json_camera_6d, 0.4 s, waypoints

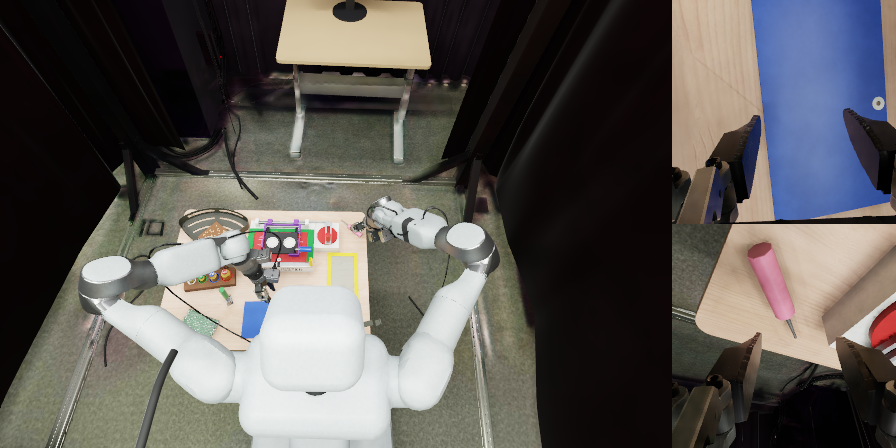R 83 8 1477, -34 11 93, -85 39 -36, 49. L -231 263 1312, 25 66 71, 0 73 -68, 51. Camera 1366, 2 -51 -86
{"right": {"position": [0.083, 0.008, 1.477], "rotation": [0.405, 0.913, 0.045, -0.848, 0.393, -0.356], "gripper": 0.049}, "left": {"position": [-0.231, 0.263, 1.312], "rotation": [0.969, -0.172, -0.178, 0.004, 0.732, -0.682], "gripper": 0.051}}

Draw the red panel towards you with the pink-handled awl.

{"right": {"position": [0.094, 0.003, 1.486], "rotation": [0.513, 0.849, 0.125, -0.782, 0.522, -0.340], "gripper": 0.050}, "left": {"position": [-0.233, 0.262, 1.312], "rotation": [0.971, -0.165, -0.175, 0.002, 0.733, -0.680], "gripper": 0.050}}
